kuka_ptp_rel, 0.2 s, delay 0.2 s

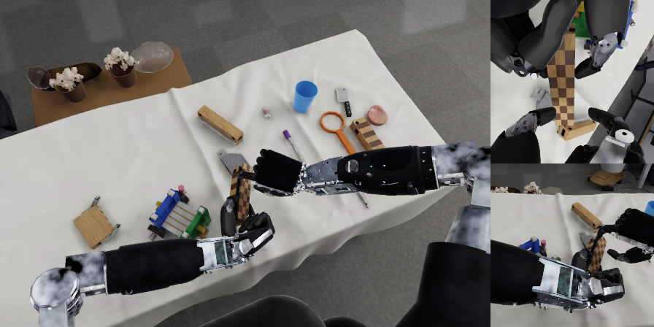R joints -82 -66 97 -104 8 13 -24, 376 -130 118, 52 48 -71, 42 58 70, 38, tips 28 11 145, 17 71 142, 2 26 75, -14 30 76, -32 34 79. L joints -86 20 -91 -95 -113 -32 -22, 345 -100 95, 89 -35 -28, -44 -57 -70, 29, tips -15 22 141, -5 74 136, 6 33 70, 22 35 69, 39 39 69. Camera 125 -7 764, 41 -18 -89, -39 -92 1

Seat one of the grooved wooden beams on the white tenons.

R: PTP_REL {A1 0.79, A2 1.29, A3 0.14, A4 1.20, A5 0.20, A6 0.12, A7 -1.08}
R: GRIP(45.5)
L: GRIP(0.0)
